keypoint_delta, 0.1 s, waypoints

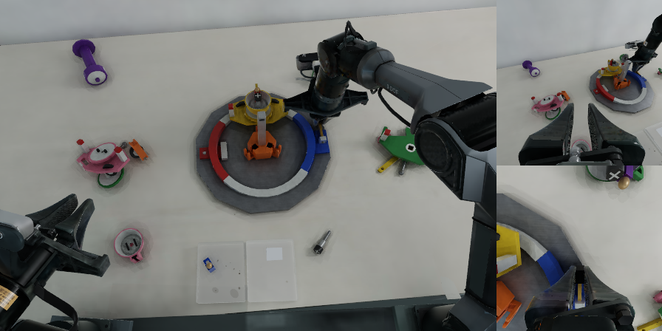R 129 662 429, -1 100 10, 100 0 9, 12. L -252 459 162, 24 41 88, 96 3 -27, 21. Camera 695, -4 90 43, 100 4 0

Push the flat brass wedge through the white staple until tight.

R501501508511500500488500498 L499500500500500500500500499
